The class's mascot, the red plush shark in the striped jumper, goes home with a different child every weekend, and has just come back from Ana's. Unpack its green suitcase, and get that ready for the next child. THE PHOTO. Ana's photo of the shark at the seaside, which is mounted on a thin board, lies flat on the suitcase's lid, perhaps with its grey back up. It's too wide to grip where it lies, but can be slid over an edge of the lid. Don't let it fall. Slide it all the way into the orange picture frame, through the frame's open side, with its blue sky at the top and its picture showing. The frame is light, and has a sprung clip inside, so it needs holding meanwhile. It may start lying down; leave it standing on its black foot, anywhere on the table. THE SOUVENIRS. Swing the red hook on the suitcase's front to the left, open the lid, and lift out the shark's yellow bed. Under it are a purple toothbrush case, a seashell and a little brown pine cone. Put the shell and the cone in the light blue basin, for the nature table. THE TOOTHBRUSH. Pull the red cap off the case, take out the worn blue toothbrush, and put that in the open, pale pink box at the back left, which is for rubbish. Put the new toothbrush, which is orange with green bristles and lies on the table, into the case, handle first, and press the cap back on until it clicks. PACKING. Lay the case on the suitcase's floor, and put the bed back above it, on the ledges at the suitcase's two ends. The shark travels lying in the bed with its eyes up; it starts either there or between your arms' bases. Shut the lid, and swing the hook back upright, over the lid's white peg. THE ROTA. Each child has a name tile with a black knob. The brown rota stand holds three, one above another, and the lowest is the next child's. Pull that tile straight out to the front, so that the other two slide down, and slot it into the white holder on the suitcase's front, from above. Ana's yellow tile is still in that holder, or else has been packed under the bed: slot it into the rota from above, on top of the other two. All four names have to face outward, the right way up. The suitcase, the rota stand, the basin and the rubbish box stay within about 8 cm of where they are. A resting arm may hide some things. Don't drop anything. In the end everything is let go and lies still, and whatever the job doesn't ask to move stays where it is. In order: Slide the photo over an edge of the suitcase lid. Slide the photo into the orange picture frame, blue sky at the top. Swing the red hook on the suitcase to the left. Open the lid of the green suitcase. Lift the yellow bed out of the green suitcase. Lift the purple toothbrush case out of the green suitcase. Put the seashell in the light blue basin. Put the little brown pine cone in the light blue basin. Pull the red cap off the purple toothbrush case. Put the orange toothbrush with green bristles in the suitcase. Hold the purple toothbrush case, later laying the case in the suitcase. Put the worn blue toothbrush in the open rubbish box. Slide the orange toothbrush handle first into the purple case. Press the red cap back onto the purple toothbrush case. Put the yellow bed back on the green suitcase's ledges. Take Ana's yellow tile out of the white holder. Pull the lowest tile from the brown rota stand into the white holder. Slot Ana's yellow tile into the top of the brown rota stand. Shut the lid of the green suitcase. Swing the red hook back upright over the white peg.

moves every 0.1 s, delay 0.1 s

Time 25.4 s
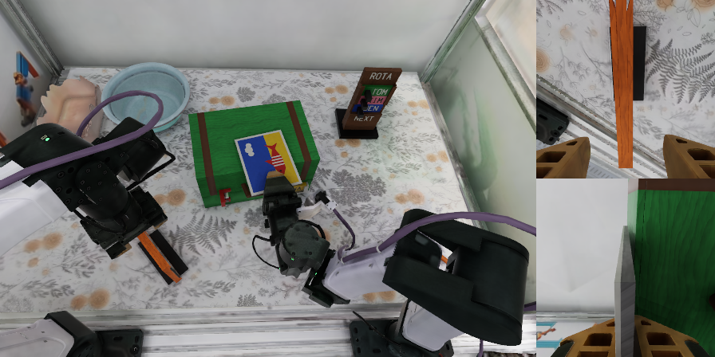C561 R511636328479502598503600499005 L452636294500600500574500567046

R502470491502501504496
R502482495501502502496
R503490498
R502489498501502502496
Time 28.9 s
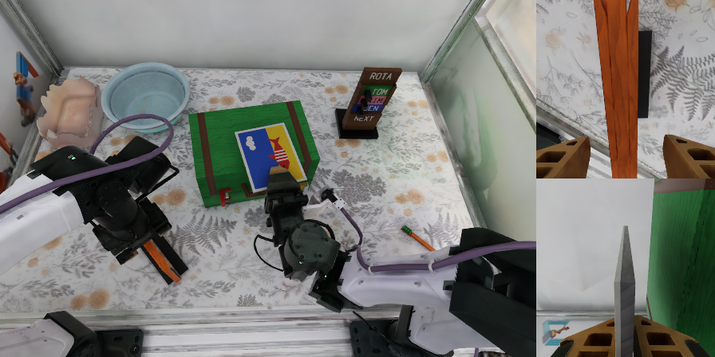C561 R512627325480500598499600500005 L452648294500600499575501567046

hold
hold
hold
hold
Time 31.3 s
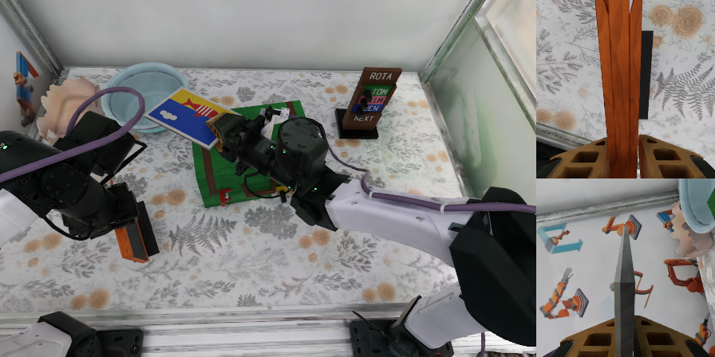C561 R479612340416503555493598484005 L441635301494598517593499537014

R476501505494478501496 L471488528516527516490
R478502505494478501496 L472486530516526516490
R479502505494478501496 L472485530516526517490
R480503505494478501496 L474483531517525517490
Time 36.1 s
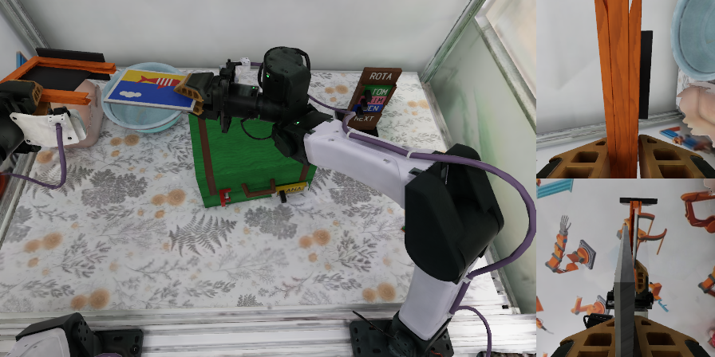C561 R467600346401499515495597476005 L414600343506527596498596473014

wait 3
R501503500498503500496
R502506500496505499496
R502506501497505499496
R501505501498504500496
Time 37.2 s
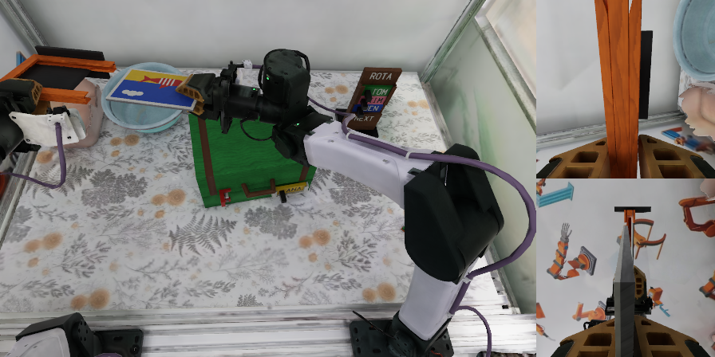C561 R467602348402499518495596474005 L414599344506526596498597474014

R500501498
R501498498
R501497499
R501495499
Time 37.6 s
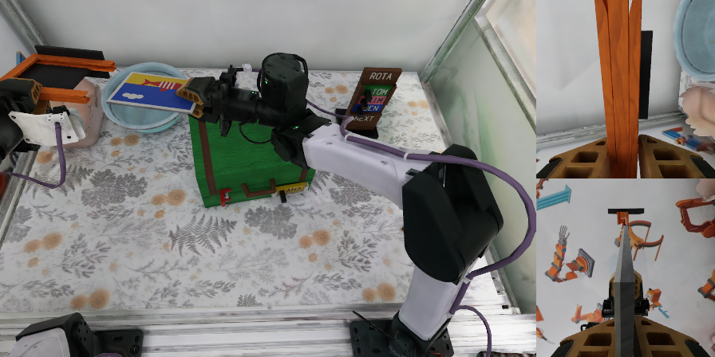C561 R467603347402500519495596472005 L414599344506526596498597474014

R501494499
R501495498
R501495498
R501495498
R501495498
R501495499
R501495499
R501496499
R501497499
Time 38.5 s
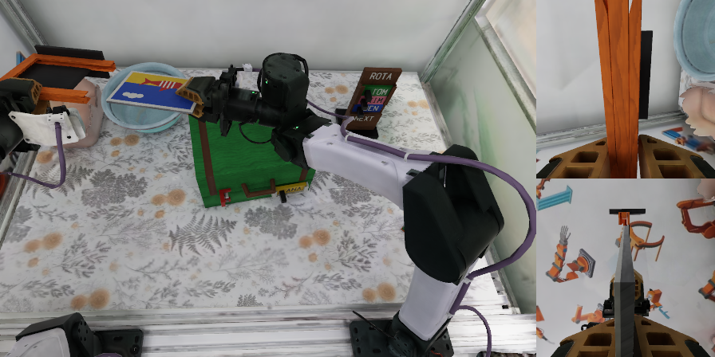C561 R467603347402500519494596473005 L414599344506526596498597474014

hold
hold
hold
hold
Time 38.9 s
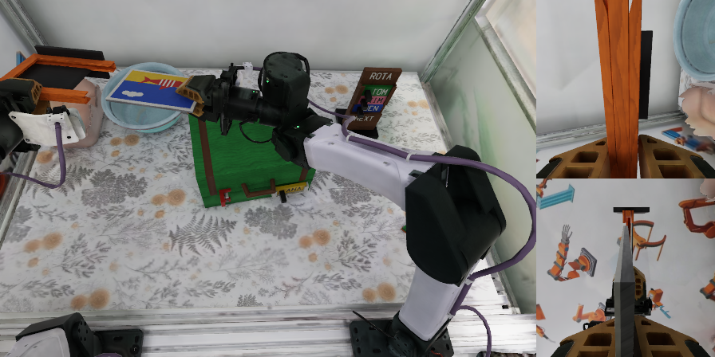C561 R467602347402499519494596473005 L414599344506526596498596474014

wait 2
L506500500500502500490
L511500501500503500490
L512500501500504500490
L512500501500504500490
L510500501
L511500501500503500490
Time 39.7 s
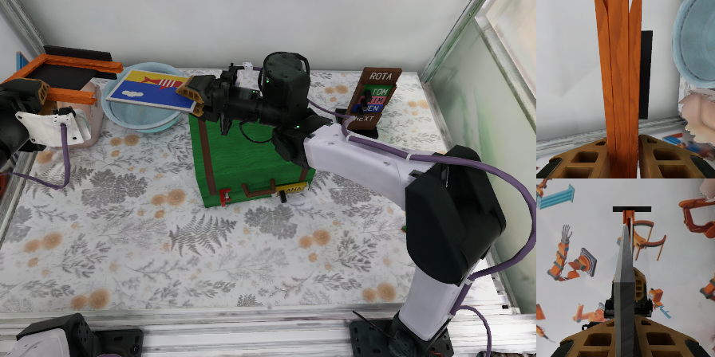C561 R467602347402499519494596473005 L417599344510526596497596474014

L509500500
L507500500500502500490
L508500500500502500490
L508500500
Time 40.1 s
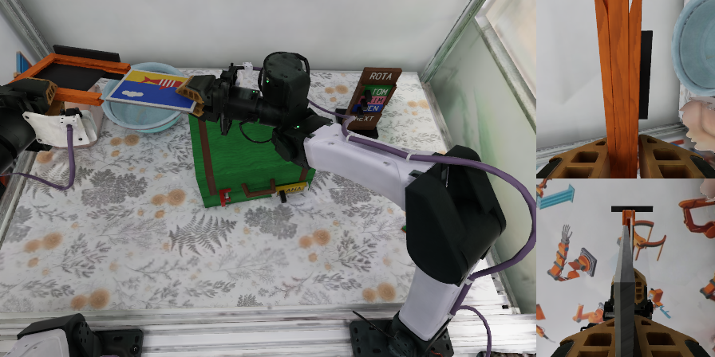C561 R467602347402499519494596473005 L420600344513527596496596474014

L505500500
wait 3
R487505505498501499496
R475509510496502500496
R465509510496502500496
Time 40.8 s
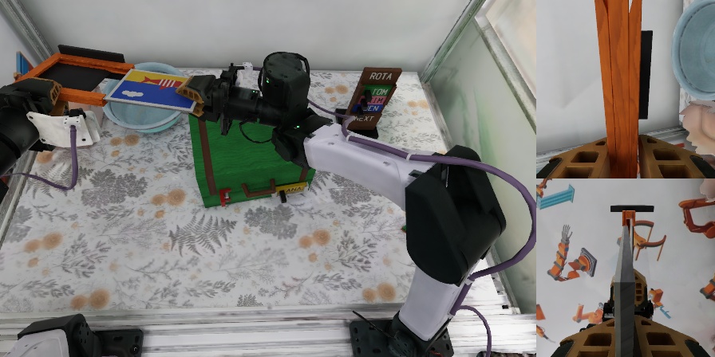C561 R467602347402499519494596473005 L421600344514527595496596474014

R458512511496501499496
R455514510496501498496 L508501499500505499490
R453514508496501498496 L516501499500509499490
R450514506496502498496 L524501499500513498490
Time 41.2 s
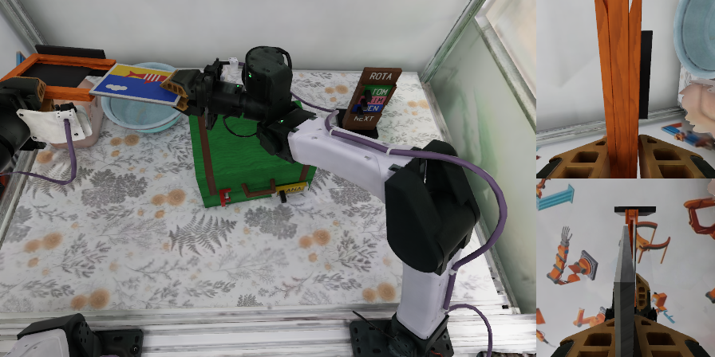C561 R459601350402498519493596473005 L414599344500527596497596473014

R448516505496502498496 L532502499499517498490
R446518504496503497496 L540505499499520497490
R444521502495503497496 L548507499498524496490
R442522500495504496496 L555511499497528495490
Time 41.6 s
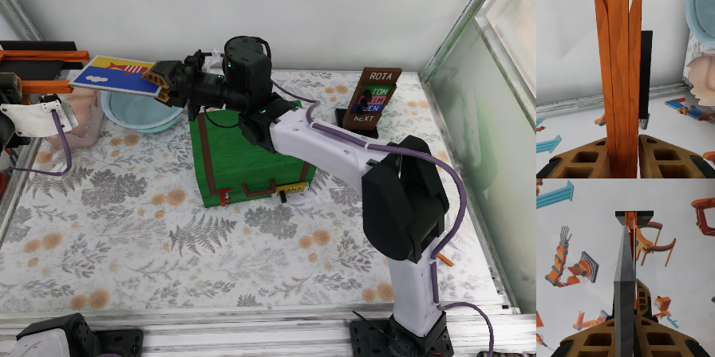C561 R451600353402497517493596474005 L406596344486524596498597475014

R440523498496504497496 L561512500497532495490
R446523491496502497496 L565513500496534495490
R447522484496500497496 L567514500496535495490
R448521479496499497496 L568514500496536495490
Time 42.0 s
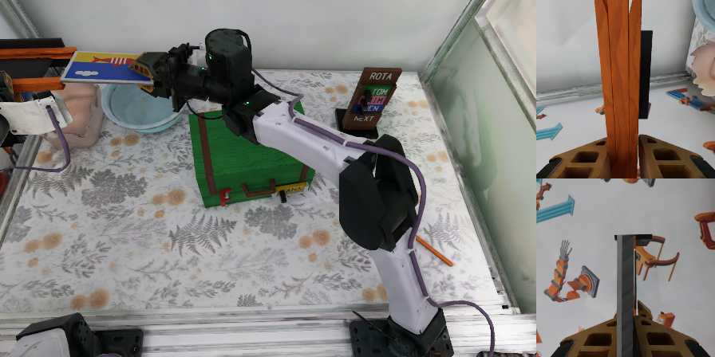C561 R445600359402498522492596473005 L403596343481523595499597476014

R450521476497497497495 L568514500496536495490
R450510471499496499496 L570515500496537495490
R450500466501495501495 L570515500496537495490
R451500464502495501495 L570515500495537495490
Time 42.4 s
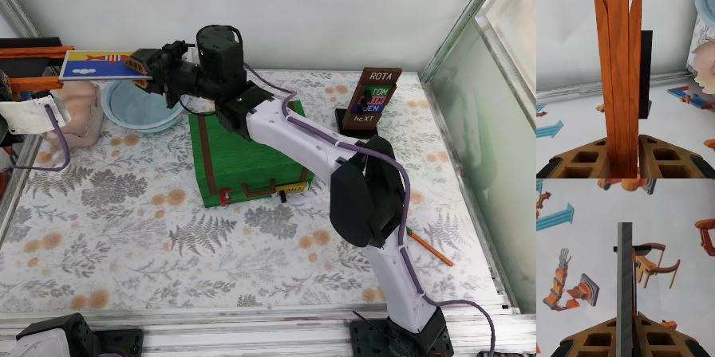C561 R442601362403499525492596472005 L403595343480523595499597477014

R454502462502494501496 L570517500495537495490
R455503460502493501495 L570519500494537495490
R456505459501492501496 L570521500494537495490
R456505459501492501496 L570521500494537495490
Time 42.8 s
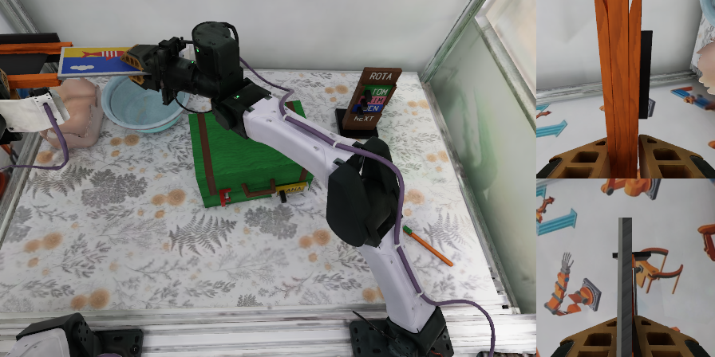C561 R441600363404499527491596473005 L403594343480521596499598478014

R456505459501491501496 L570521500494537495490
R456505459502491501496 L570521500494537495490
R456505459502491501496 L570521500494537495490
R473491453506489504496 L570521500494537495490
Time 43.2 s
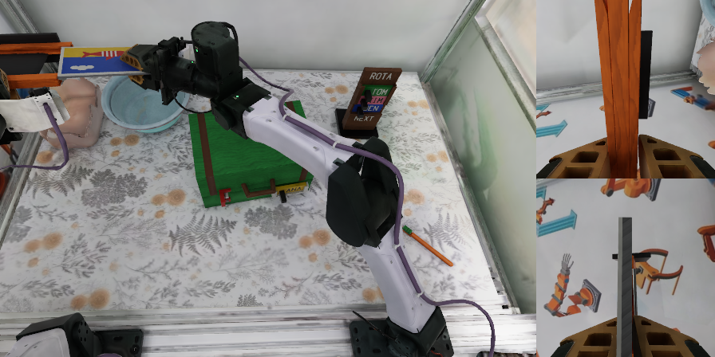C561 R441600363404499528491596473005 L403594343480521596499598478014

R489478448510488507496 L570521500493537495490
R501481446509488506496 L570521500493536495490
R508479446509487505496 L566517500495534495490
R510477448510486505496 L558512500497530496490
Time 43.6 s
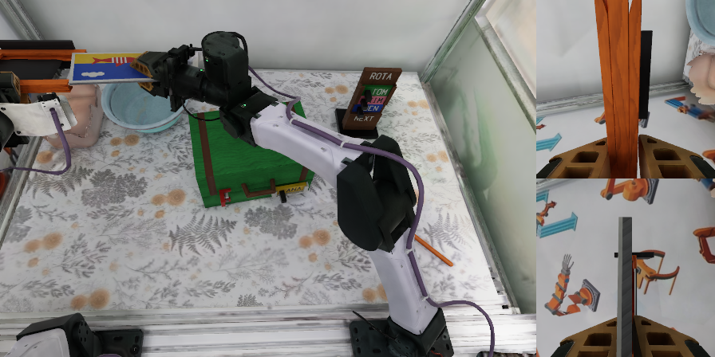C561 R447602361405499530491596473005 L408596344489525596498597475014

R511478449510485505496 L548511499498526496490
R513480450510484504496 L539511498498521497490
R516481453509483503496 L530510498498517498490
R519482457509484503496 L522510498498512499490
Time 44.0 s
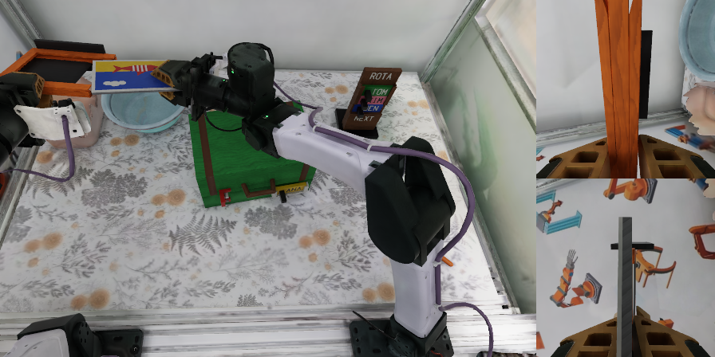C561 R456602356404498529490596474005 L417597344505525597498597475014

R525484466508487502496 L514510499498508500490
R528486474508490502496 L508510499498505501490
R527488481507492502496 L501510499
R524491487506494501496 L497509500
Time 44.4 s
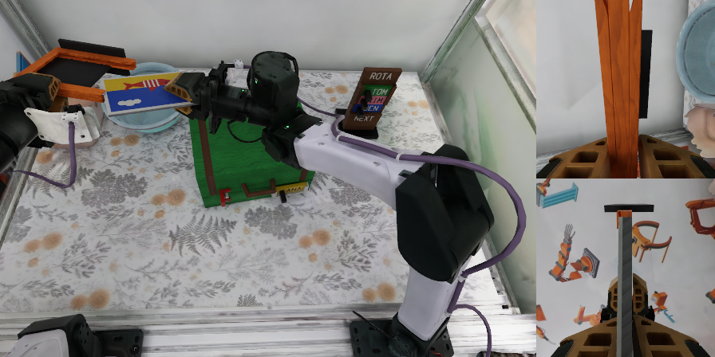C561 R464600346402497520492597475005 L422597344515525596496597475014

R516492493506496501496 L495507501
R513495497504498501496 L495503501
R510499498502499500496 L496501501
R511502500500499499496 L497501501
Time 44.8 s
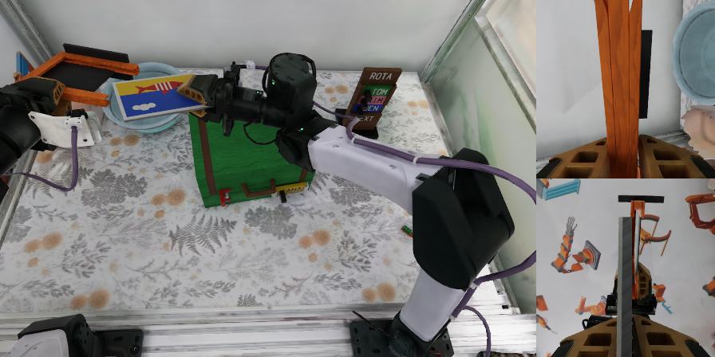C561 R469600345402497518492597476005 L423599344516526595495596474014

R511502502500500499496 L497501501
R510501502500500499496 L497501501
R509502501499500499496 L497501501
R509502500499500499496 L497501501
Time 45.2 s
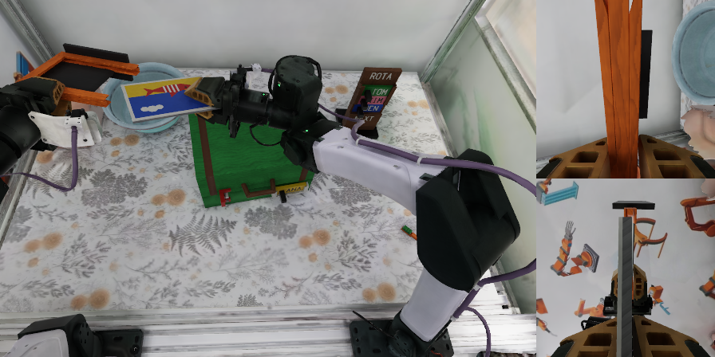C561 R471601346402498519493597475005 L423599344516526595495596474014

R508502500498500499496 L498501501
R507501500
R505499500
R504499500
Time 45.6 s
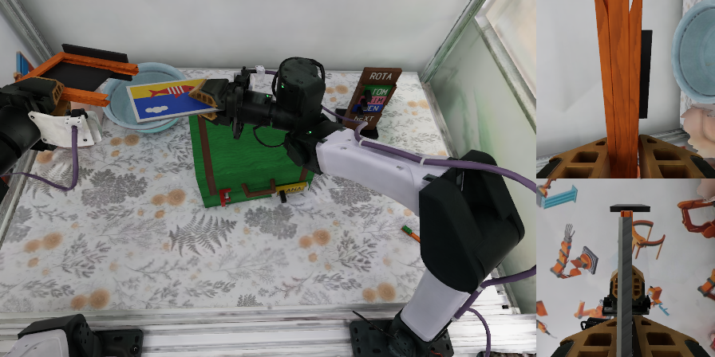C561 R473602346402499520493596474005 L422599344515527595495596474014

R503499500
R503499500
R503499499
R502499499
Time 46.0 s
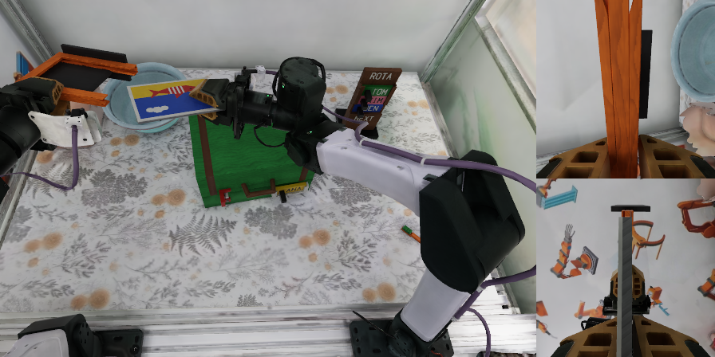C561 R473602346402499520493596474005 L422599344515527595495596474014

hold
hold
R500503500
R500503501
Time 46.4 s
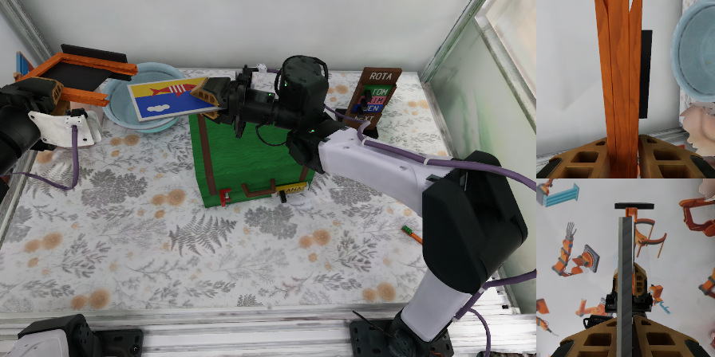C561 R474601346402498519493596474005 L422599344515527595495596474014

R500503501
hold
hold
hold
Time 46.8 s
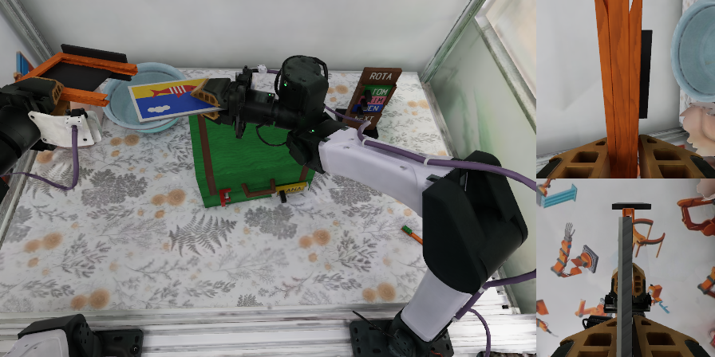C561 R474602346402499519494596473005 L422599344515527595495596474014

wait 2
R499508508499508497496 L491500498500497499490
R499516515497516493496 L483501497500495499490
R497513515497523491496 L477501497500493500490
R497505512498528490496 L476499497500493500490
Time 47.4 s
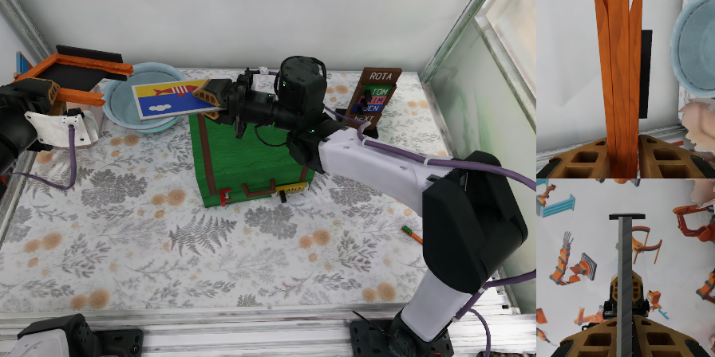C561 R474604348403503525495596471005 L419600344512527595496596473014

R496498506499530490496 L478497498501493500490
R498496507500531490496 L478497498501494500490
R497502508499533489496 L487497499501496500490
R496508510498534489496 L495496500
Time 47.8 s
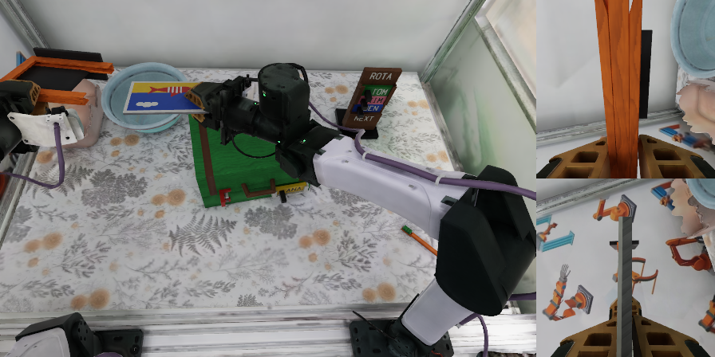C561 R471604347412512546497595469005 L412600343504528596498596473014

R491505509499529491496 L501497500
R489497510501523494496 L501497500
R488494514502517497496 L503497500501501500490
R487501516501512498496 L505497501
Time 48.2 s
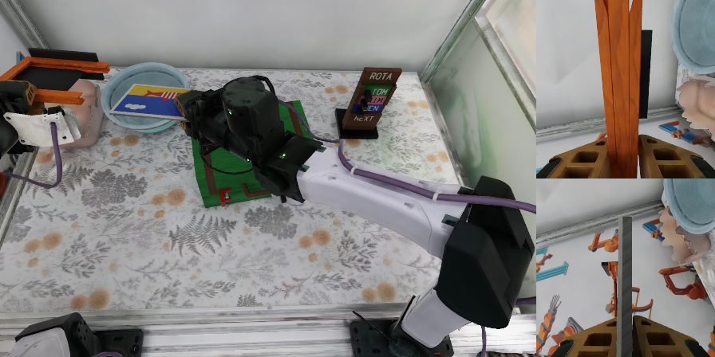C561 R467604345425520563498595469005 L411600343504528596498596473014

R486511515500508497496 L506497501501502500490
R489513510500505497496 L506497501
R492508507501503499496 L504497501
R494500505503502500496 L505497501
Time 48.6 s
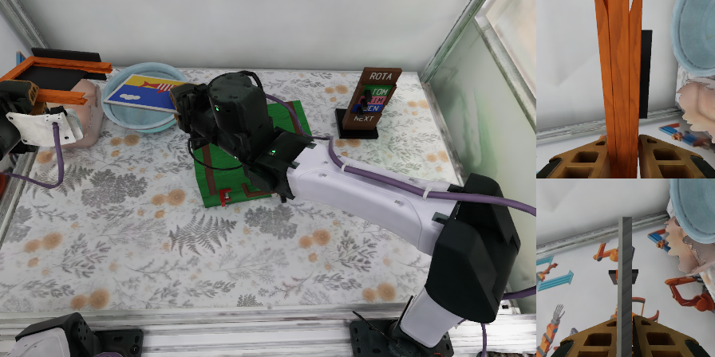C561 R465604347429520567498595470005 L412600343505528596498596473014

R495497504504502501496 L505497501501502500490
R495494504504501502496 L505497501
R496493503505501502496 L504497500
R496493504505501502496 L504496500
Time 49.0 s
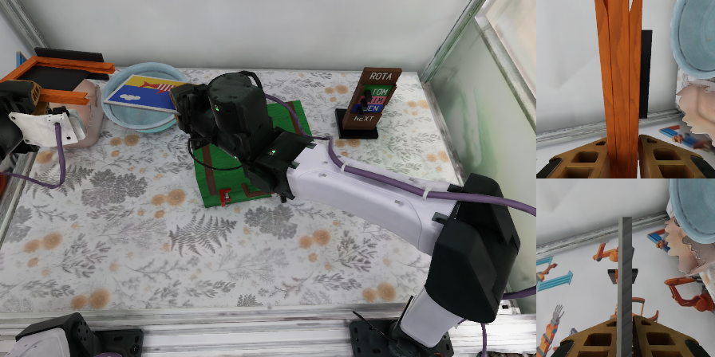C561 R465604347429520567498595469005 L413600343506528596498596473014

R495493503505501502496 L503496500
R495493503505501502496 L502496500
R495493503505501502496 L502497500
R495493503505501502496 L502496500
R495493503505501502496 L501496500
R496495503504501502496 L501497500
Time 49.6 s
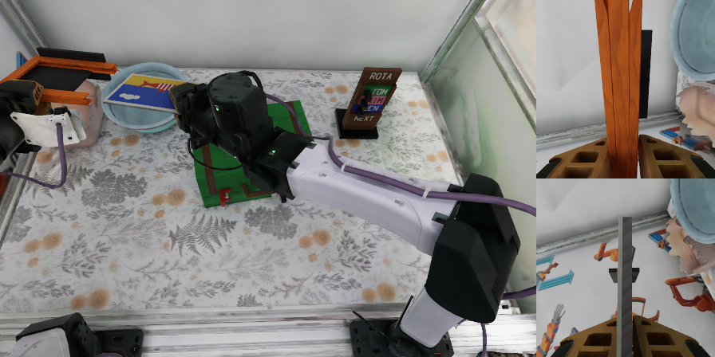C561 R465603347429519568497596471005 L414600343506528596497596473014

R496498503503501501496 L500497500
R497501503 L500497500
R497504502 L500497500
R497505502 L500497500
